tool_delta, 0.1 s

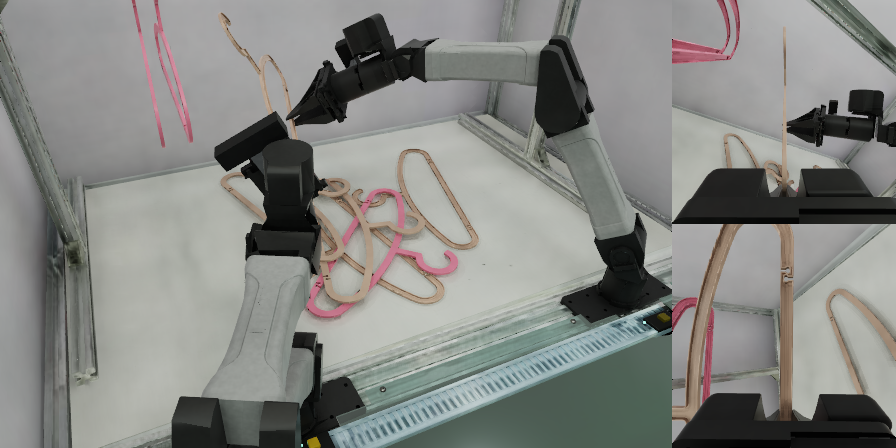R -80 398 904, -87 45 20, 48 87 11, 12. L -63 390 697, -17 -5 98, 87 -48 13, 3. Camera 629, 0 58 82, 100 0 0

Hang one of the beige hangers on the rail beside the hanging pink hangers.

R500500500500500500534 L501501500500500500497
